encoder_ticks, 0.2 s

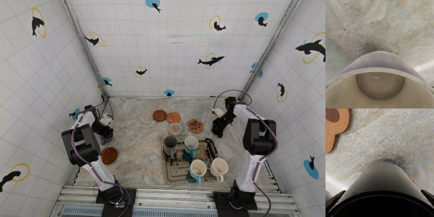R joints -4 119 91 -52 -10 -38, 435 -307 60, 18 15 -97, 56 -83 -2, 80. L joints 25 106 77 -54 7 48, 337 447 73, 17 -6 -98, -38 -93 0, 85. Camera -124 46 864, 66 3 -75, 4 -100 -1
2005,3399,3083,1451,1938,1620,80,2330,3258,2927,1430,2129,2599,85

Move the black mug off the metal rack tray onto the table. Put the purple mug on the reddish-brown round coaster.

2001,3400,3077,1464,1941,1610,39,2334,3265,2892,1495,2170,2615,44
